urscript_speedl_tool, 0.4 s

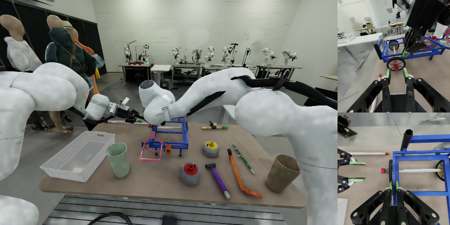R -90 467 704, 2 91 42, 100 0 -5, 9. L -188 461 755, 94 33 -7, -9 5 -99, 43. Camera 571, 1 47 88, 100 -1 0

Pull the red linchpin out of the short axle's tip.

speedl(in_tool([0.000, 0.002, -0.011, 0.03, 0.06, 0.01]), a=5) # right
rq_move(255) # right
speedl(in_tool([0.000, 0.000, 0.000, 0.00, 0.00, 0.00]), a=5) # left
rq_move(125) # left
